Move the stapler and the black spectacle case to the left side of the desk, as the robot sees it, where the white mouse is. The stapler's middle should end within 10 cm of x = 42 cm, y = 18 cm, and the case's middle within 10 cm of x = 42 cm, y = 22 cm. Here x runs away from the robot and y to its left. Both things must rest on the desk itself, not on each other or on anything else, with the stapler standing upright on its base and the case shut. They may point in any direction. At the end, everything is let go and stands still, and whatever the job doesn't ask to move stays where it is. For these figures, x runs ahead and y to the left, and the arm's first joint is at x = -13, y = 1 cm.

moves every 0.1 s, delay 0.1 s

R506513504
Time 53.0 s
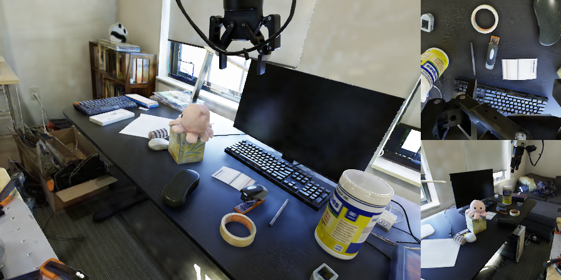C524 R519519371519598508422510562088e406435305

R512525507500501501500
R523548514499503503500
R531566519499504505500
R539579523498506507500
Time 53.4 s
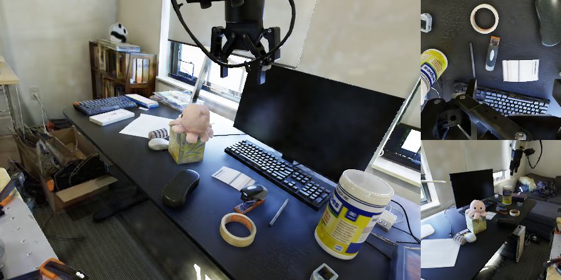C524 R522526373518598507423509563088e410435309

R545584526498507507500
R550584529497507508500
R553583530497507508500
R554583530497506508500
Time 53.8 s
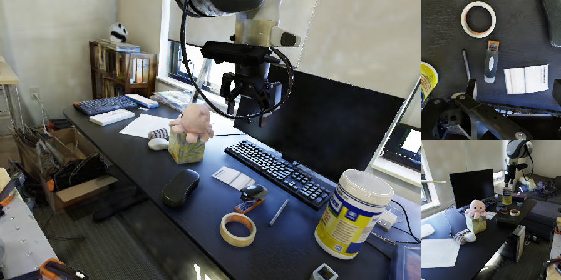C524 R531554379509600504428504569088e429441326

R555584530497506507500
R552579527498505506500
R549574525498504505500
R541559521500503504500
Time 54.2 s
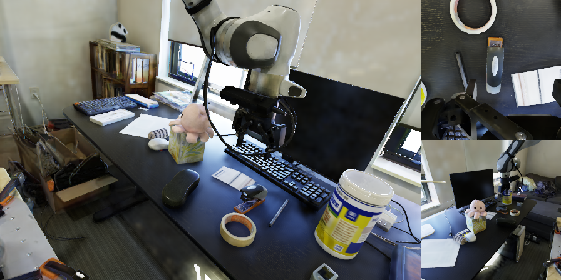C524 R541575385503600500431502573088e444452340

R535546518500502503500
R525526514
R518511510
R511501508
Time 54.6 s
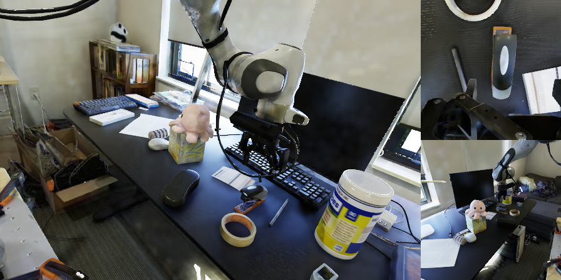C524 R549591389500600498433502574088e455464348

R507496506
R505495505
R504496504
R503498502
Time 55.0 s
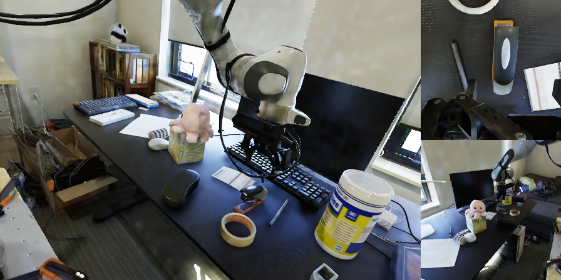C524 R551590390500600499433501574088e456465348

R502500501
hold
R500502501
hold
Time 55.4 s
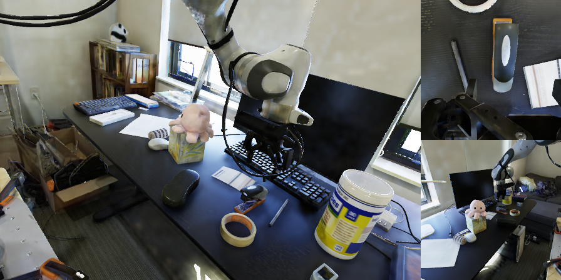C524 R551589390499600500434500575088e456465348

hold
hold
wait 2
R502511497500498499493
R505524495500497499493
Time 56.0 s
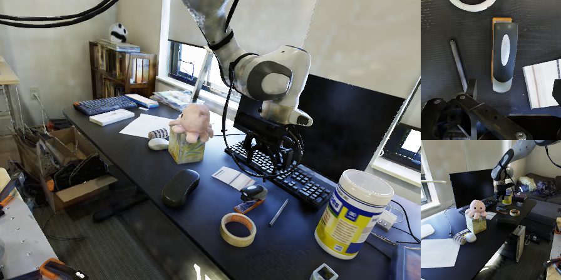C524 R551590391499600500433500574087e457466348

R505536495500497499476
R506544497501498499483
R506545500501499499483
R507542502501500498492
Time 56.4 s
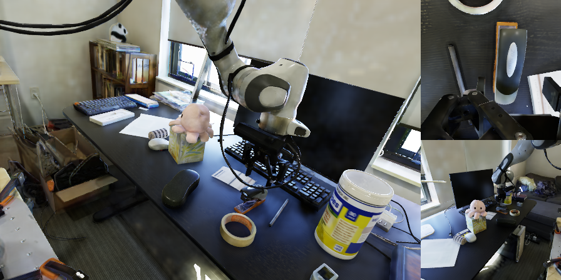C524 R551599389498600499431499572066e459470349

R506535502
R504530502
R503522502
R503516501
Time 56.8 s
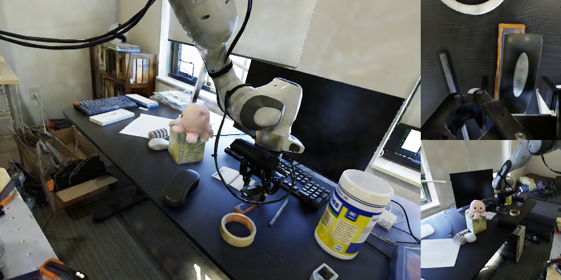C524 R551610389498600499431499573062e463476351

R504510501
R504506501
R504503502
R504502502
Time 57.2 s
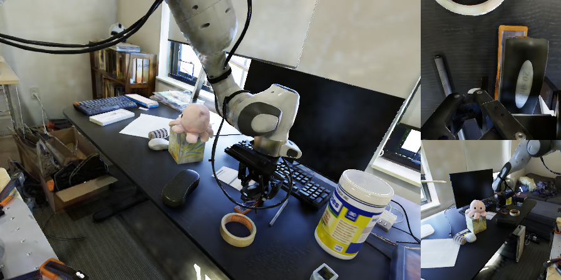C524 R550613388498600499431499573062e464477352

R504501502501500498460
R504501502501500498460
R504501501501500498460
R503502501501500498460
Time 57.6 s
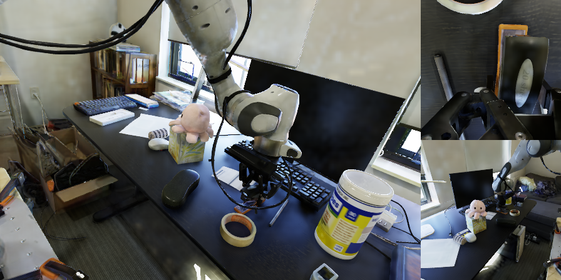C524 R551613389498600499431499573046e464478352

R502502500501500499460
R500501500500500500467
R499501500500500500467
R499501500500500500467
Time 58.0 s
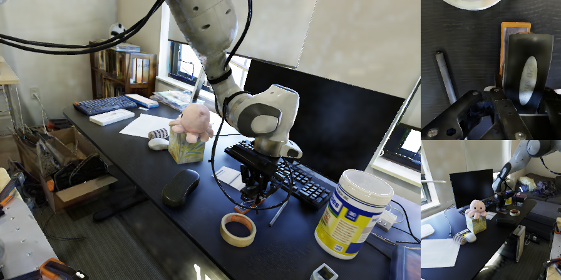C524 R552613389500600500431500573033e464477351

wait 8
R499486500
R499472500
R491450500
R483428500
R457428498499497501490
R432435496498495501490
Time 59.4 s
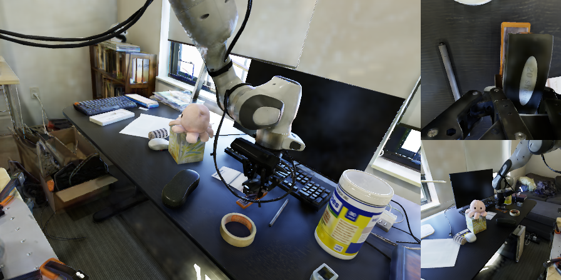C524 R552605391501600502431499572033e461473350

R409456494497488501490
R396472492497483501490
R392484494497477499490
R392489495498473499490
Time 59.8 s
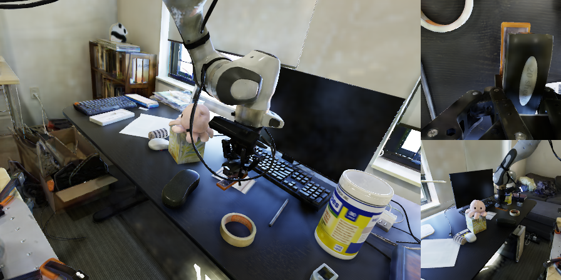C524 R527595394499600501421498562033e448457347

R395488499498470498490
R398486503499469498490
R402484510499469498490
R405483515500471498490
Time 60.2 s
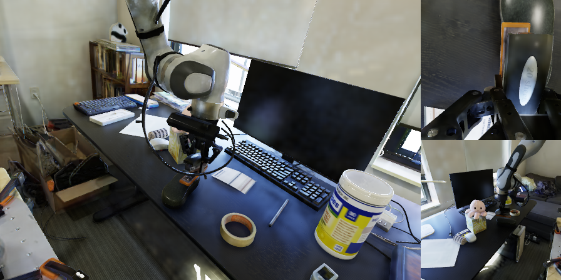C524 R500597397498600500408498539033e437450344

R410484523500475498490
R414486529500479498490
R427497540500487498490
R439508550499494498490
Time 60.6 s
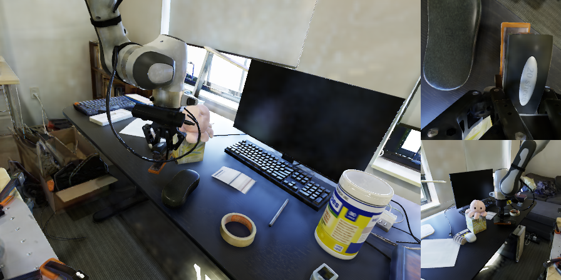C524 R469596409498600501401498513033e427446344

R464522552499498498490
R484534554
R502539542
R511540531498502498490
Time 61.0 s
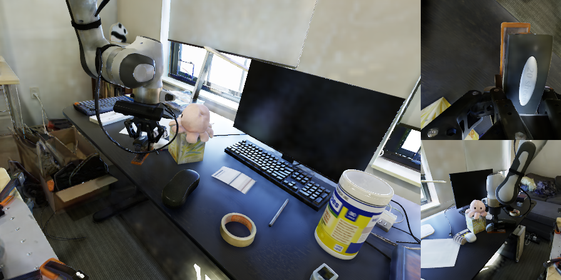C524 R457601421498600501401497510033e426449351

R512532518498502497490
R511522511499501497490
R509511507499501497490
R508504505499501497490
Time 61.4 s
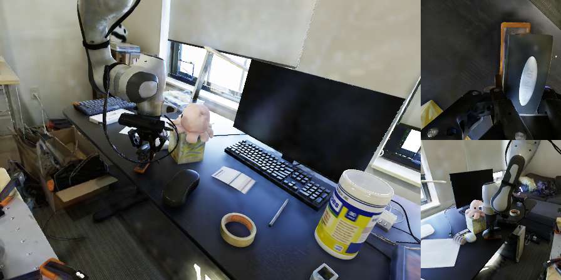C524 R458612426497600501401497511033e430457360

R508498504499501497490
R507496503499501497490
R507496502499501497490
R507496502499501497490
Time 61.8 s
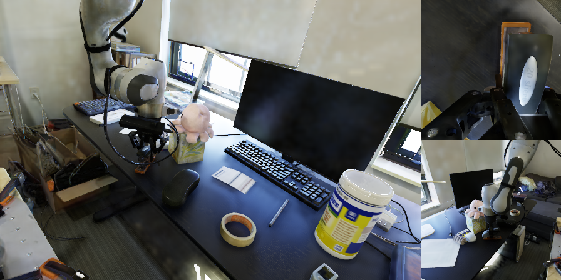C524 R458613427497600501401497511033e430458361

R507496502499501497490
R506497501
R503498501
R501498500
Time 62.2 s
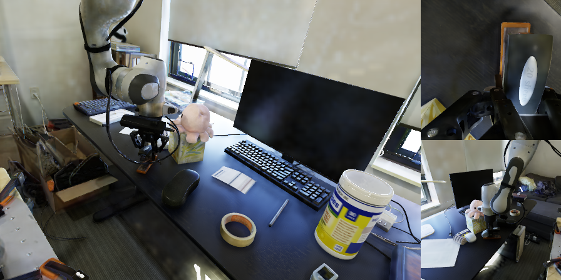C524 R460612428499600501401499511033e430458361

hold
hold
R500499498
R500499498
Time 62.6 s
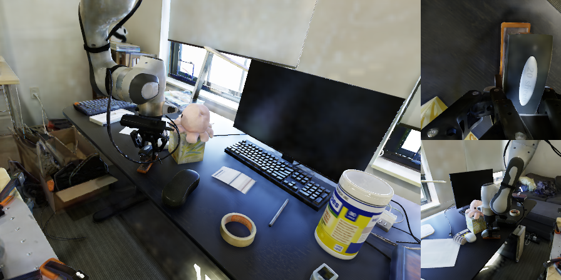C524 R460612428500600500401500512033e430458361

R499499498
hold
hold
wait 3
R500499500500499500529
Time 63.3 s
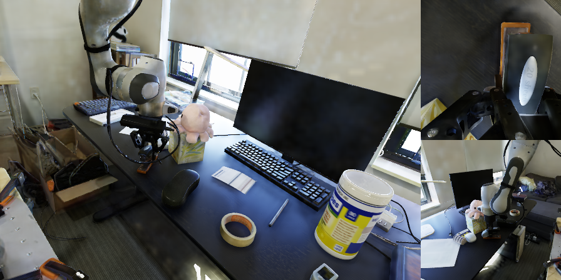C524 R460612427500600500401500512033e430458361

R500499500500499500529
R500499500500500500529
R500499499500500500523
R499500499500500500515
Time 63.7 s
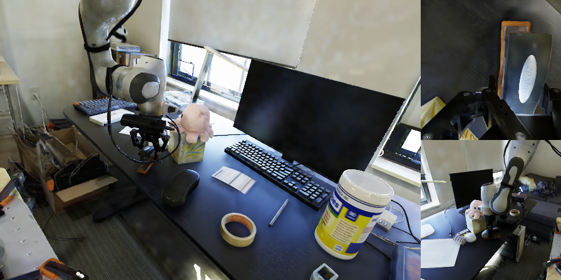C524 R460612428500600500401500511051e429458361

R499501498500500500506
R499502498
R499502498
R499502498
R499502498
R499501498
hold
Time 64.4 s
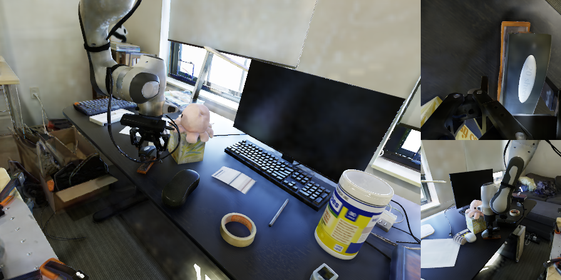C524 R460612428500600500401500511062e429458361

hold
R500488500
R500476500
R498455494500503500500
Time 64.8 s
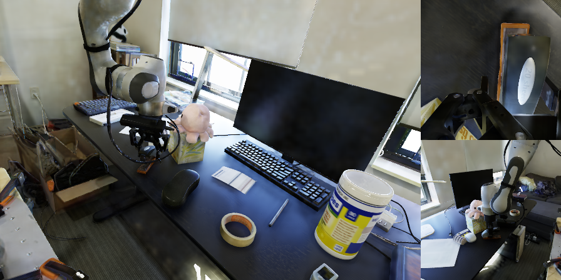C524 R460612427500600500401500511062e429457360

R495437486500505500500
R503435471500508500506
R512440457500510501506
R530457444500512501517
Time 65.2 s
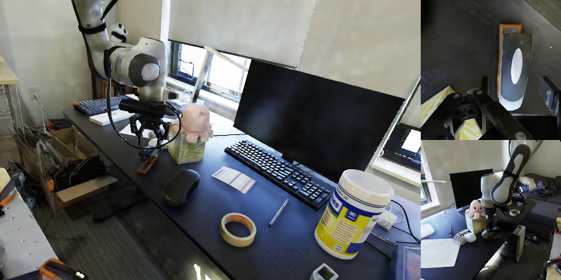C524 R461598425501600499401501515065e426450352

R544473437501514501512
R555488438501512502518
R559497441501510502510
R556505453501506502508
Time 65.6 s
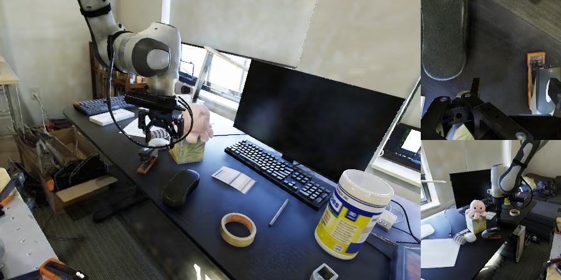C524 R475589407501600499404502527084e424443340

R552510463502503501500
R540512476
R533514485
R521512496
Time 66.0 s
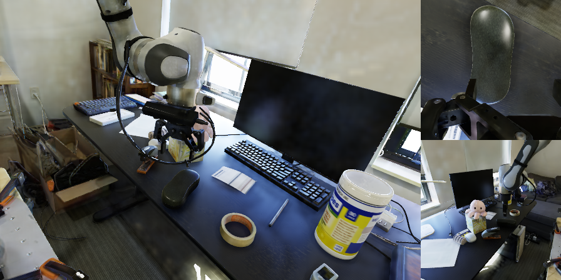C524 R489591394500600498405501531088e429443338

R514508503
R510505508
R509503509
R509503508
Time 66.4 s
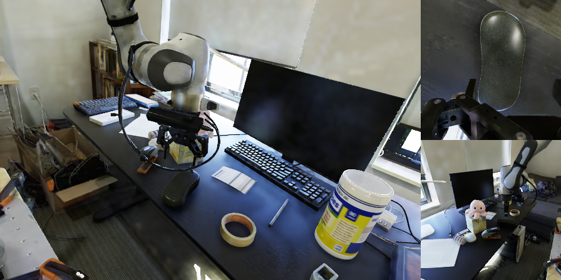C524 R491593392500600498405501531088e430444338

R508503508
R507503506
R505503504
R503502502
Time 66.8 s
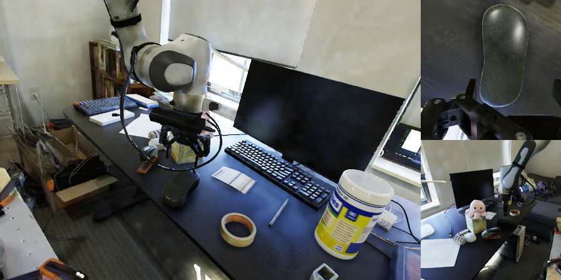C524 R493593393500600500405500531088e431445339

hold
hold
hold
R498499500
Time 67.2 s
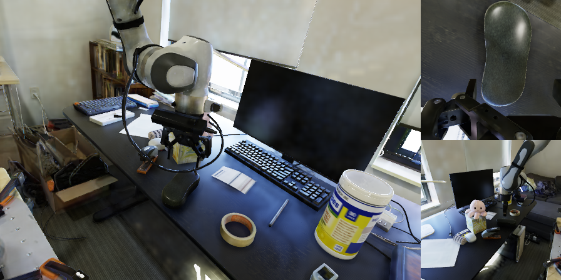C524 R494594394500600500405500531088e432445340

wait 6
R502512498500504500500
R504525496500507500500
R504536496500507500500
R502543497499505500500
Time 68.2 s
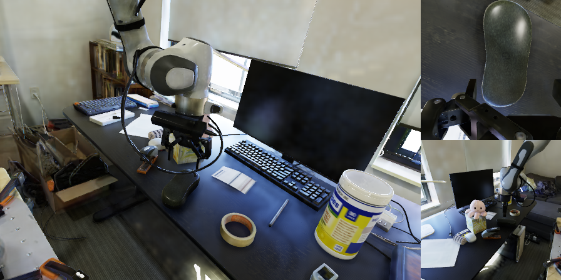C524 R494596394500600501406500533088e433446341

R501544499499503501500
R501541501
R502536503
R504532504
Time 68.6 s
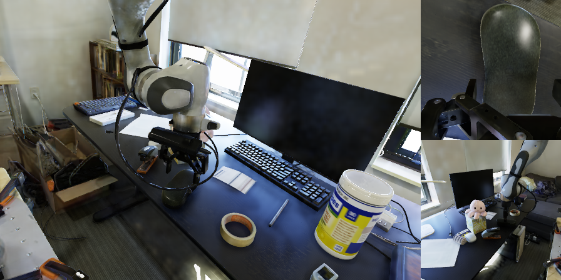C524 R493607392500600500407499536088e439452346

R503528503
R502525502
R502522501
R502519501
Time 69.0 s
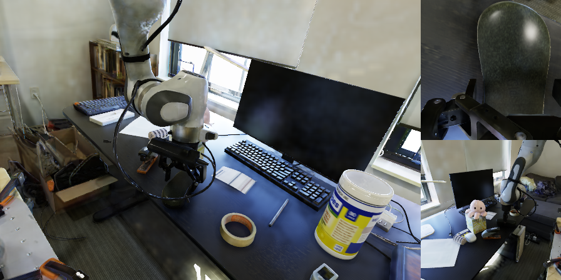C524 R493614392499600500407499537088e442456350

R502514501
R502511502
R503507502
R503505502
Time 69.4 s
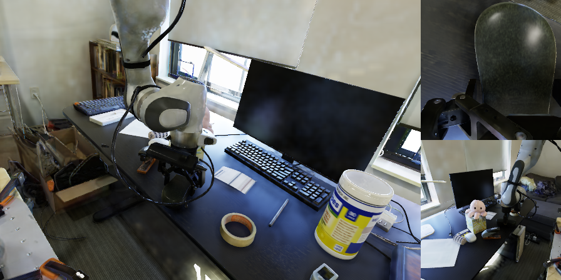C524 R493617392499600500407499537088e444458352

R503504502
R503504502
R502504502
R501504501
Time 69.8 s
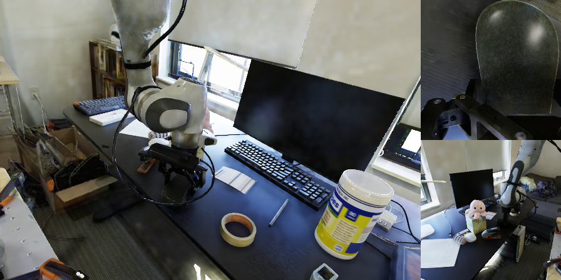C524 R493618392499600500407499537088e445458352

R501502500
R500501500
R500500500500500499460
R500499500500500499460
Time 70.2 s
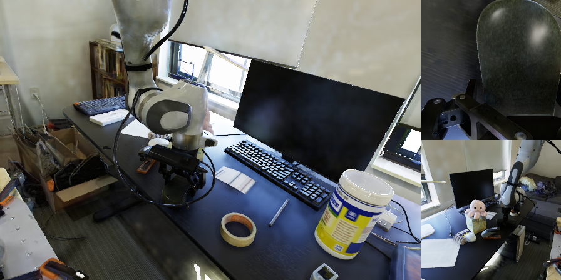C524 R494619392499600500407499537087e445459352

R499499500500500500460
R499499499500500500460
R498499499499500500460
R499499499499500500460
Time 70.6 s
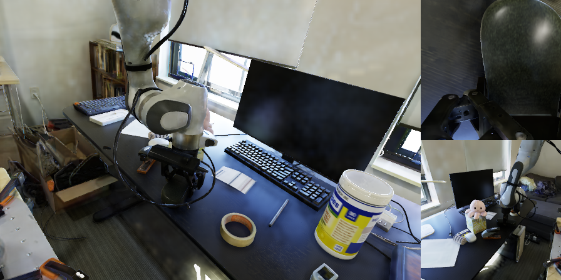C524 R494619392500600500407500537070e445459352

R498499499499500500460
hold
hold
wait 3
R500499498
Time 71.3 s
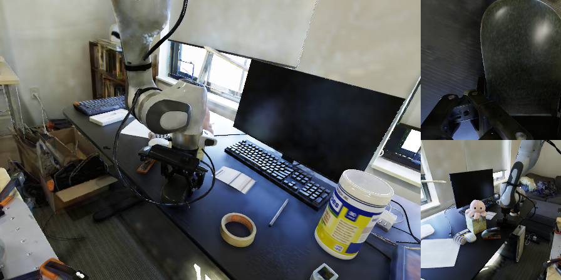C524 R494619393500600500407500536070e445459353

R500499497
R500499498
R500499498
hold
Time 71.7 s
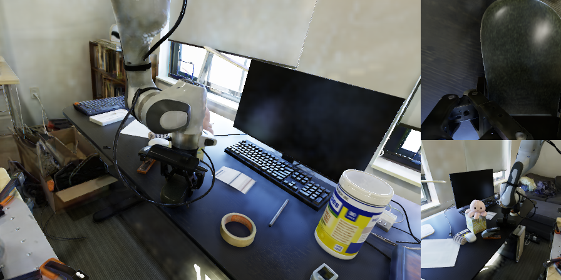C524 R493619393500600500407500536070e445459353

hold
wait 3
R500484500
R500470500
R493445505
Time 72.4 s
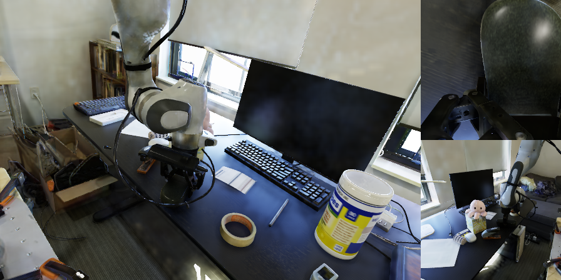C524 R494618392499600499407500537070e444458352

R485426509
R463423521
R445427530
R428442538
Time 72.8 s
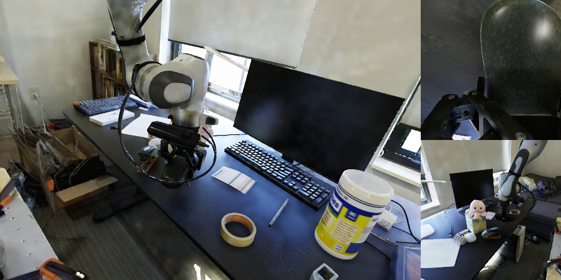C524 R490601396499600498407500537070e435449345

R421456542
R419470545502497500490
R421479548502494500490
R424489552501485500490
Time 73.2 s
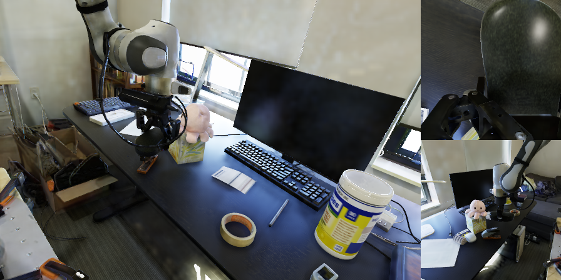C524 R467588409499600499406500535070e421442339

R427495556501478499490
R432506562501470500490
R437515569501466500490
R452537571500463501490
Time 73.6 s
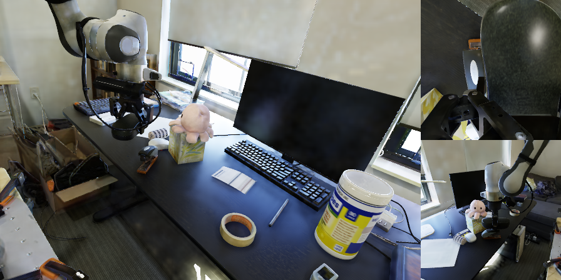C524 R443585423500600500401500514070e416442342

R465557572500462501490
R483572562500466501490
R496581555501470502490
R502573541501478502490
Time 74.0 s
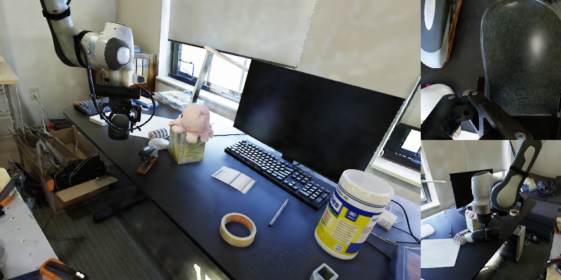C524 R432597438501600498402501479070e417450355

R503561532502484502490
R503543525503490502490
R503529521503494501490
R502518518503496501490
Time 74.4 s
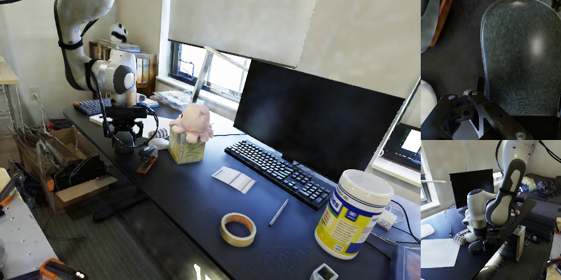C524 R432614443501600497406499466070e421462368

R502512516503497501490
R501508515504497501490
R500507514504497501490
R500506513503497501490
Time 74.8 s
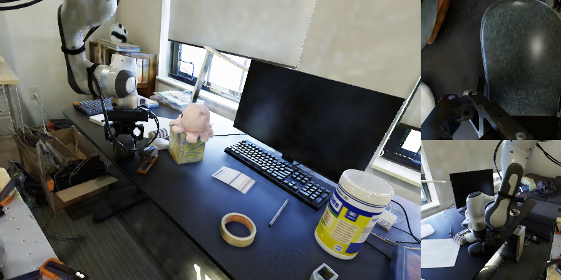C524 R432617444501600497406499465070e422464370

R500506513503498501490
R500505513503498501490
R500505512503498501490
R500505511503498501490
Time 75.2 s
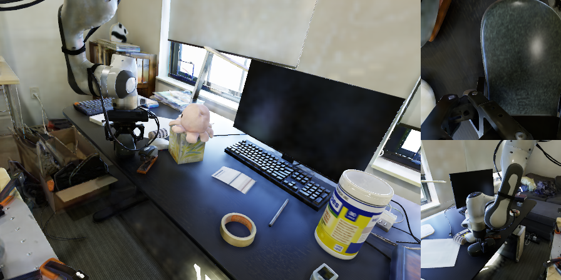C524 R432617445501600498407500464070e422464370

R500505507
R499503504
hold
hold
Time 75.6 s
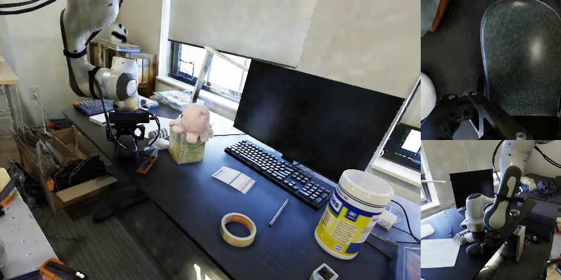C524 R433619447500600500407500462070e423466372

R499498500
R499498499
R499498499
R499498499
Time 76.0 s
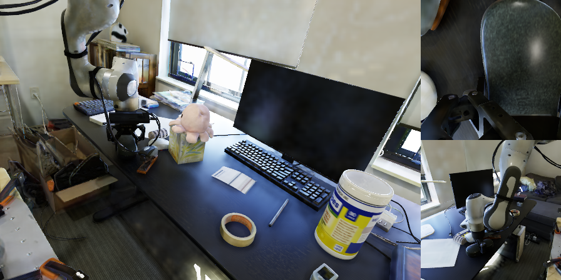C524 R433619447500600500407500462070e423466372

R499498499
R499498499
R499498498
R499498498
R499498498499500500519
R499498498499500500519
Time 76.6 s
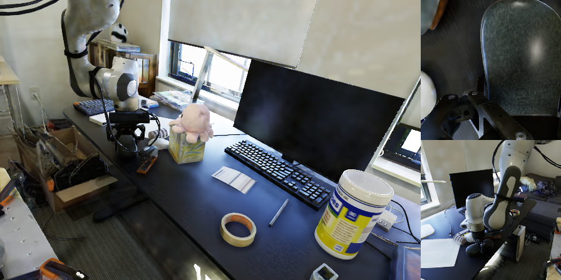C524 R433618447500600500407500462070e423466372

R500499498499500500519
R500499498499500500513
R500500497499500500505
R499500497
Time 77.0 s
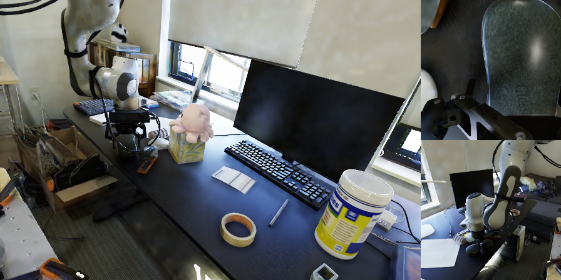C524 R433618448500600501407500463088e423466372

R499501497
R500500498
R500500499
hold
